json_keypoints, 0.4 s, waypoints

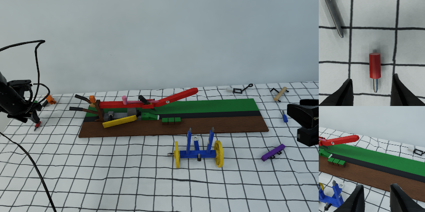R 242 -207 287, 85 29 -43, 33 -94 2, 23. L 468 503 45, 18 0 -98, -1 -100 0, 32. Camera -9 26 550, 72 3 -70, 0 -100 -5
{"right": {"points": [139.9, -242.8, 339.1, 235.2, -187.4, 287.1, 249.4, -227.4, 287.8]}, "left": {"points": [447.1, 502.4, 163.5, 467.9, 476.6, 45.2, 468.4, 528.7, 45.4]}}

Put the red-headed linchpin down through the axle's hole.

{"right": {"points": [140.0, -242.8, 339.3, 235.1, -187.1, 287.1, 249.6, -228.0, 287.9]}, "left": {"points": [451.8, 501.4, 128.6, 472.8, 477.1, 10.2, 472.9, 528.8, 10.8]}}
